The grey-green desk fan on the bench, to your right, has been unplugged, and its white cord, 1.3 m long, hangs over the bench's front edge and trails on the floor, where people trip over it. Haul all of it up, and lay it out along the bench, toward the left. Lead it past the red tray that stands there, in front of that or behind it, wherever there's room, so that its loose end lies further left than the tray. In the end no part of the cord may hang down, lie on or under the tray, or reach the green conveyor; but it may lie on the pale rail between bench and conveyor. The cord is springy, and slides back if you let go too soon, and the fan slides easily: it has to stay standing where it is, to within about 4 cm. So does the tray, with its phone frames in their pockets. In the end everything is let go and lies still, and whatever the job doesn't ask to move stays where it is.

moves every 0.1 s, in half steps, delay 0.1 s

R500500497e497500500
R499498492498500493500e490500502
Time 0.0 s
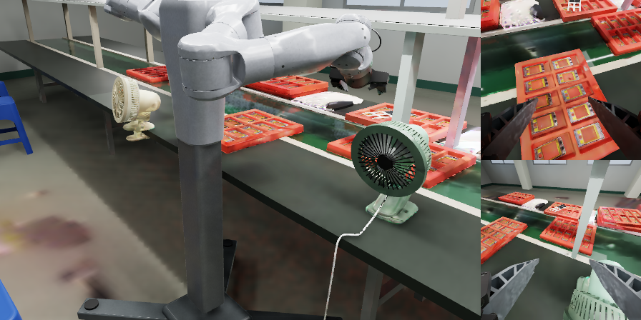C523 R583564515540559570588498452082e484535444 L494598662552583521539499408083e389511641

R500498482496498486500e478498504
R498498472493496481500e467498508
R492498464490496475500e458496512
R487500457487494473500e447494515
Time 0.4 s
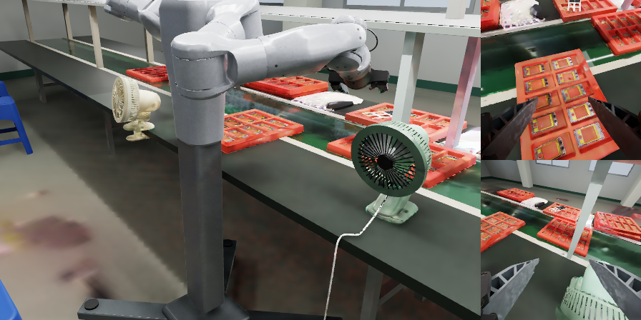C523 R582563510546556569588483455082e478534446 L494598662552583521539499408083e389511641

R478504452482490472500e443492520
R471508448478488470500e438492523
R459512446474486469500e433490529
R449516446471484472500e430488535
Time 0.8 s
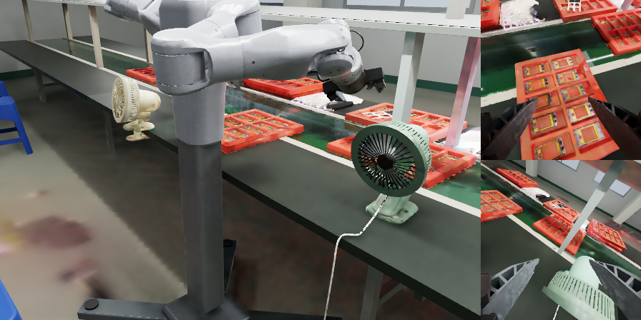C523 R578564502551555566586461467082e469533449 L494598662552583521539499408083e389511641

R441522443467482477500e432486539
R434528445465480480500e435484542
R428532446462478483500e438484544
R424534445462478489500e442484545
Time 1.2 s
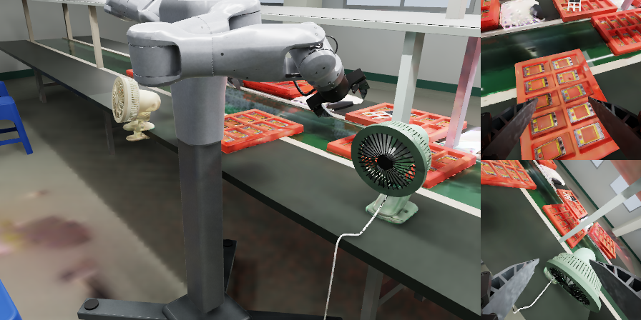C523 R566569492551562560580441493082e456530456 L494598662552583521539499408083e389511641

R422534446463478494500e448484545
R424534450466480497500e454484544
R427530456469482499500e458484543
R433528458472484502500e464486538
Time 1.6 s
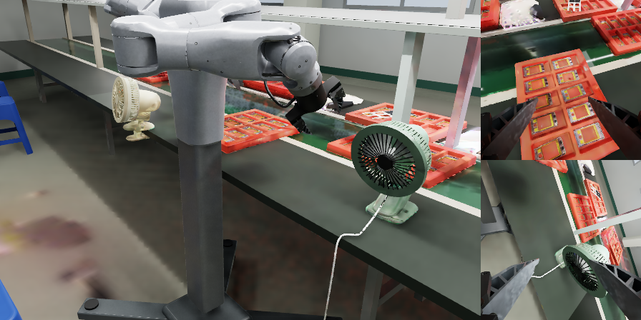C523 R548577481544575549576440525082e446527465 L494598662552583521539499408083e389511641

R445522466476486503500e474490530
R458514475483490504500e482492524
R475506486490494502500e487494515
R490502494e493496508
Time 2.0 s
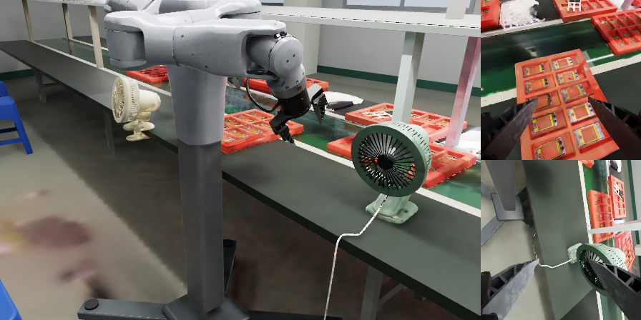C523 R540581476538582543574445538082e442526470 L494598662552583521539499408083e389511641

hold
hold
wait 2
R500502497e499502502
R502508491500504500500e500504500
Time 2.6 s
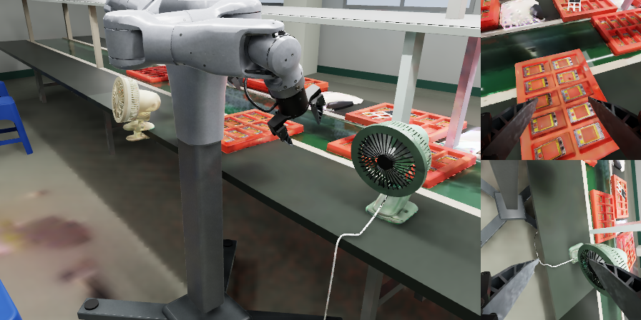C523 R539581475538582542574445539082e441526471 L494598662552583521539499408083e389511641

R506518481500508500500e501510498
R509528471500514500500e503514497
R512538465499516502500e507518495
R511550459497518503500e509522492
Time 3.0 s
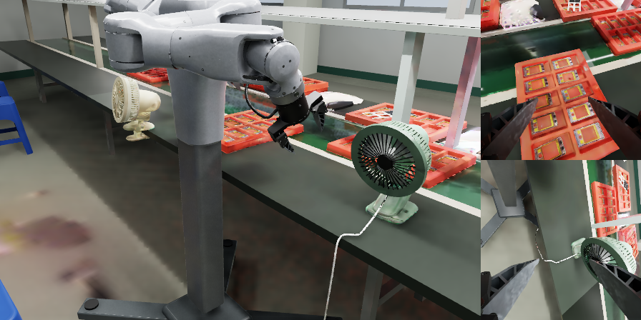C523 R541586469541583537577447534082e442528470 L494598662552583521539499408083e389511641

R514560454497520503500e512528489
R513570448497522503500e513532491
R510580445496522505500e515534489
R506592441492522506500e518536489
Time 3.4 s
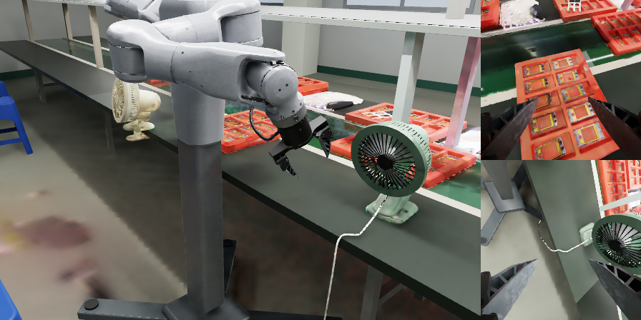C523 R543598460544585528582449525082e443532469 L494598662552583521539499408083e389511641

R503602442489522506500e519538490
R499608443488520508500e519540490
R493614447487518509500e522542490
R489620448482514508500e523542491
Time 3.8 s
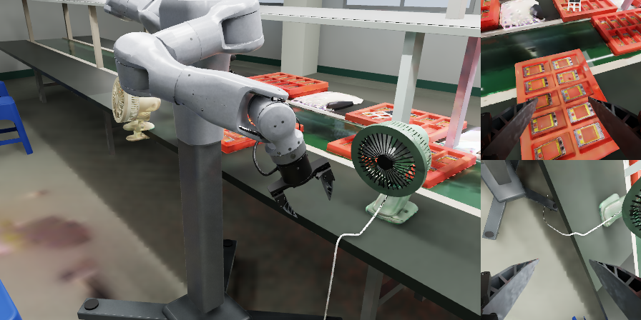C523 R542621444542590510589457517082e447540467 L494598662552583521539499408083e389511641

R487622454479510509500e525544493
R484622460477504509500e526544494
R485618466474498509500e528546495
R485614474474492509500e530544496
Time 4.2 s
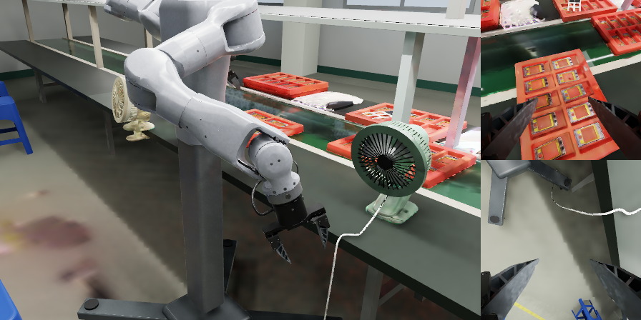C523 R538645434536593491592467521082e452548466 L494598662552583521539499408083e389511641

R492608482472486508500e532544496
R498600490469480505500e534542498
R504592501470474504500e534540500
R511584512472468502500e534540500
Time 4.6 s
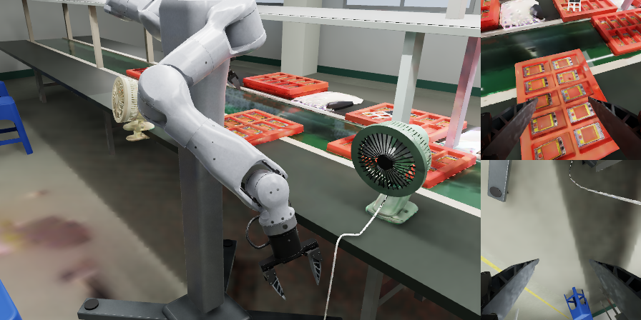C523 R536665430535590475589477541082e458556466 L494598662552583521539499408083e389511641

R517576520473462501500e536538502
R522570532476456500500e534536503
R527562542477452499500e534534503
R534556553481450497500e534532503
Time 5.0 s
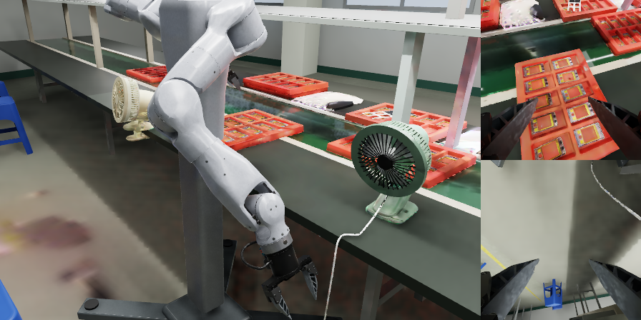C523 R540678435544584470571488569082e464563467 L494598662552583521539499408083e389511641

R534550561484450497500e534528503
R532544567485450495500e531526503
R528540572488448495500e530524505
R521536574490450496500e527522505
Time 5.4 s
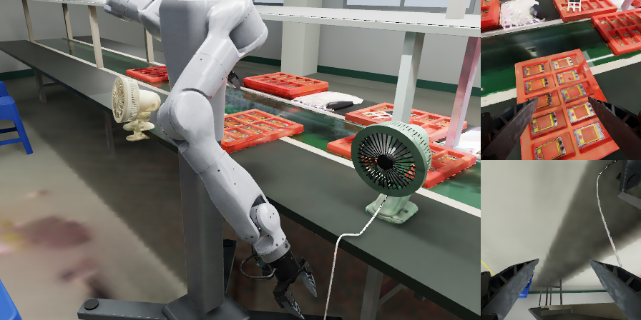C523 R546687448557580480540495591082e470568467 L494598662552583521539499408083e389511641

R516532570491454498500e526518504
R512528569494458498500e523516504
R509524560497462497500e521514503
R505520552498466499500e519512503
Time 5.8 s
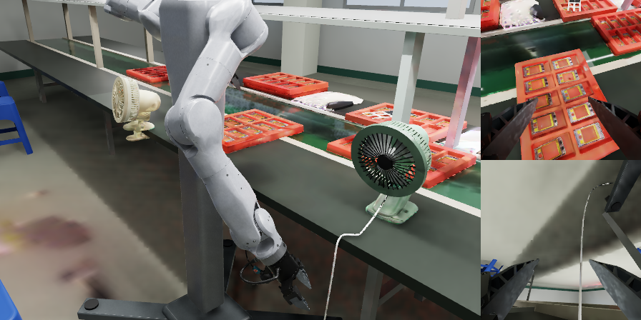C523 R548692461562578495510499599082e474571468 L494598662552583521539499408083e389511641

R503514542498474499500e514508502
R502510531498482499500e511506502
R503506518498488499500e507504501
R503502505e506502500
